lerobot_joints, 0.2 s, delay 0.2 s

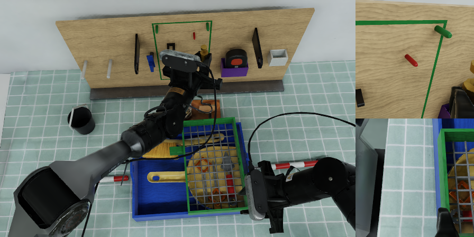R joints 14 64 -37 40 64 -96, 148 -132 163, -2 56 -83, 100 5 1, 34. L joints -44 112 -80 -45 -25 31, 478 -50 254, 89 -42 -17, -40 -91 13, 19. Camera 12 -9 858, 45 3 -89, 0 -100 -4
{"right_j1.pos": 13.6, "right_j2.pos": 64.4, "right_j3.pos": -37.1, "right_j4.pos": 39.6, "right_j5.pos": 64.5, "right_j6.pos": -96.2, "right_grip.pos": 34, "left_j1.pos": -44.3, "left_j2.pos": 112.0, "left_j3.pos": -80.2, "left_j4.pos": -44.5, "left_j5.pos": -25.4, "left_j6.pos": 31.2, "left_grip.pos": 19}

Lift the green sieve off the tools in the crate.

{"right_j1.pos": 13.6, "right_j2.pos": 64.4, "right_j3.pos": -37.1, "right_j4.pos": 39.6, "right_j5.pos": 64.5, "right_j6.pos": -96.2, "right_grip.pos": 34, "left_j1.pos": -47.7, "left_j2.pos": 120.5, "left_j3.pos": -73.7, "left_j4.pos": -60.0, "left_j5.pos": -57.6, "left_j6.pos": 38.4, "left_grip.pos": 0}
